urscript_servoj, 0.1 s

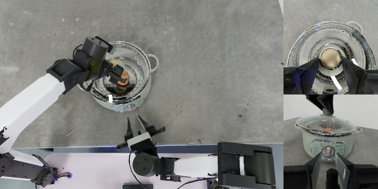R joints 85 90 22 46 61 18, 185 -5 120, 91 36 -22, 37 -93 2, 29. L joints -37 91 76 -39 -3 -1, 348 63 188, 48 -33 -81, -56 -83 0, 45. Camera -12 -36 913, 34 0 -94, 1 -100 0
servoj([1.4874, 1.5779, 0.3890, 0.7946, 1.0654, 0.3076]) # right
rq_move(170) # right
servoj([-0.6406, 1.5814, 1.3310, -0.6814, -0.0518, -0.0126]) # left
rq_move(124) # left

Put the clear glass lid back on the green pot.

servoj([1.4785, 1.7287, 0.3631, 1.0600, 1.1007, 0.2526]) # right
rq_move(173) # right
servoj([-0.6400, 1.5830, 1.3191, -0.6131, -0.0492, -0.0122]) # left
rq_move(255) # left
